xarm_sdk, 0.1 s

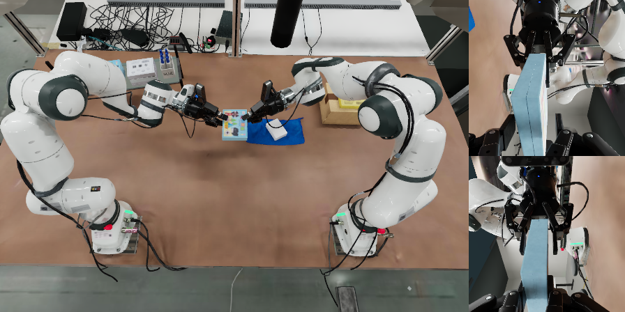R 359 -33 262, -50 86 0, -1 -1 -100, 27. L 348 48 264, -40 -92 0, 1 0 100, 52. Camera -204 25 1159, 40 -2 -91, 1 -100 2
right.set_servo_cartesian([359.4, -32.8, 262.2, -90.2, 0.5, 30.1])
right.set_gripper_position(254)
left.set_servo_cartesian([348.0, 47.9, 263.5, 90.1, 0.4, -23.5])
left.set_gripper_position(495)

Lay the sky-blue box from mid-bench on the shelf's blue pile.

right.set_servo_cartesian([359.1, -32.9, 262.4, -90.2, 0.5, 30.1])
right.set_gripper_position(2)
left.set_servo_cartesian([348.0, 50.0, 263.0, 89.7, 0.3, -23.4])
left.set_gripper_position(105)
